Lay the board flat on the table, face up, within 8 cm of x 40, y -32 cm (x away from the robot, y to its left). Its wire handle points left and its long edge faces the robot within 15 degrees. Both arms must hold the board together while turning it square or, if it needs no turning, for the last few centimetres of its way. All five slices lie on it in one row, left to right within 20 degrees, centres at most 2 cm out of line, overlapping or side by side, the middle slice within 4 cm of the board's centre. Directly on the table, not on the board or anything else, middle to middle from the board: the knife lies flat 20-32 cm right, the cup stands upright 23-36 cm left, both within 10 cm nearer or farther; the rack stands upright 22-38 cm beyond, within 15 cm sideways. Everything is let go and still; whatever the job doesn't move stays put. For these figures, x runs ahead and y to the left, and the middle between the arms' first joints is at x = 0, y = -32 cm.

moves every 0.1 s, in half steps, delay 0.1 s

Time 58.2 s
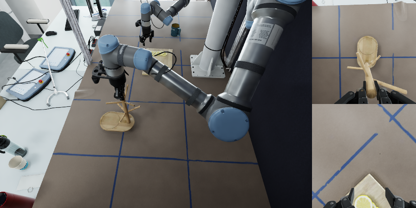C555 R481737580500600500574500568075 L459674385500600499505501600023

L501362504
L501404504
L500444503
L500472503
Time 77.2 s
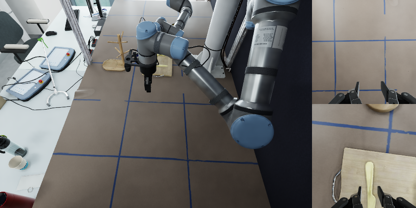C555 R498743522500600500494500600042 L493672395500600500505500600055

R499520504
R499518504
R501516504
R501516504
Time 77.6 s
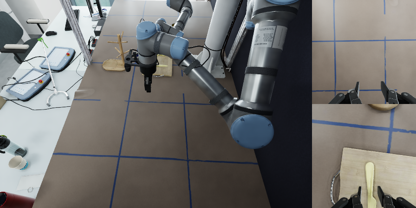C555 R498745522500600500494500600042 L493672395500600500505500600055

R501514504
R501514504
R500512506
R500512506
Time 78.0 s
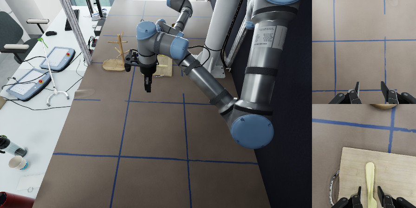C555 R498746522500600500494500600042 L493672395500600500505500600055

R499512504
R499512504
R500512503
R500512503
